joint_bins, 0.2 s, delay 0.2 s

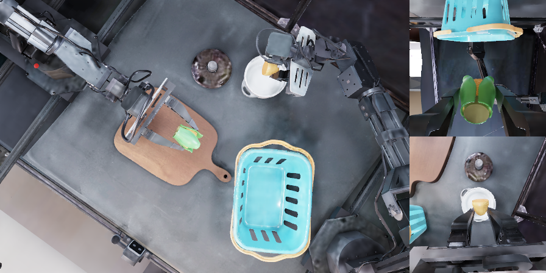R joints -43 25 -6 29 60 -78, 275 -32 112, -18 45 -88, 92 39 1, 26. L joints 1 -12 56 2 -34 -1, 6 45 222, 0 -99 -17, 100 0 0, 46. Camera -18 -21 912, 7 5 -100, 57 -82 0

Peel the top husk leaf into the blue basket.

127 131 125 131 128 121 79 128 128 128 128 128 128 141
